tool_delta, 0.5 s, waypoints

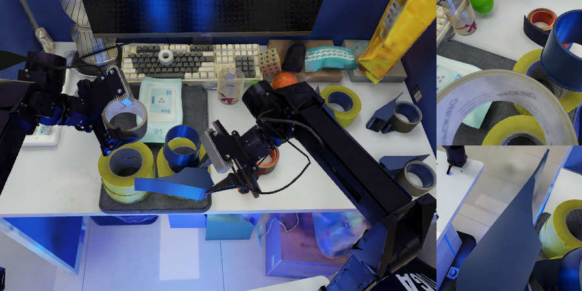R 13 616 291, -76 54 -37, -47 -6 88, 41. L -155 604 415, 66 67 34, 42 5 -91, 86. Camera 858, 5 86 51, 100 -6 0

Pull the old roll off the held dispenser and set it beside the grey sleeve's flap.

R442455472491496512459 L443440495523502481459
